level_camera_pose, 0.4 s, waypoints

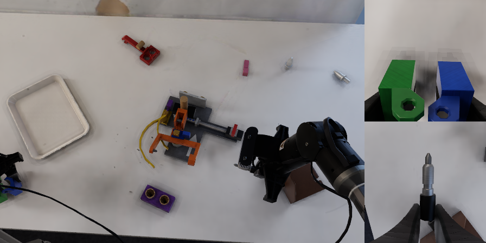R 163 722 220, -25 97 5, 28 2 96, 14. L -480 842 224, 8 99 -15, 87 0 49, 64. Camera 873, -2 90 43, 100 2 0
R541681305475597505528502596014 L380711306508599485587500549064

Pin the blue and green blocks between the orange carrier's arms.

R541680305475597505528502596000 L381711306509599485587500549054
